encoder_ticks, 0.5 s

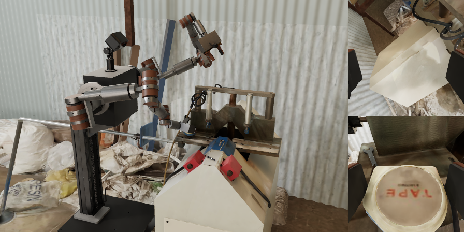R joints 11 86 -29 -96 -3 19 112, 394 92 67, 19 89 -42, 98 -21 -1, 65. L joints -29 54 -40 -94 -83 129 -25, 470 413 440, 58 -3 -81, -52 -78 -35, 72. Camera 941 -1677 821, -32 88 -34, 94 34 0
2169,3031,1716,959,2012,2269,3324,65,1721,2660,1591,977,1102,3520,1762,72

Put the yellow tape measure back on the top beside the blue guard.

2210,3011,1714,923,2030,2272,3330,53,1721,2660,1591,977,1102,3520,1762,72
